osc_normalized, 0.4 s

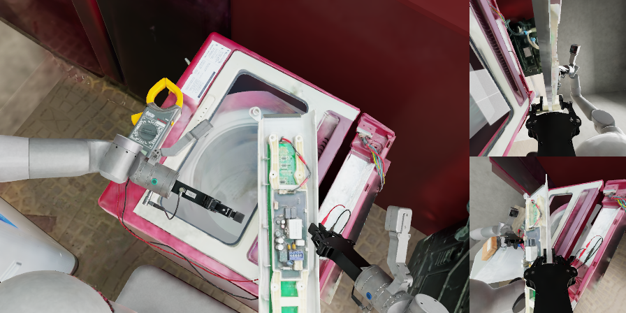R 403 -191 146, 34 80 -50, 48 -60 -63, 14. L 350 -37 142, 7 -99 -11, -17 -12 98, 41. Camera 180 -137 1134, 26 16 -95, 49 -87 -1

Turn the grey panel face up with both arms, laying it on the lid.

[0.000, 0.000, 0.000, 0.000, 0.000, 0.000, 1.00, 0.007, -0.117, -0.009, -0.012, -0.001, 0.003, -0.99]
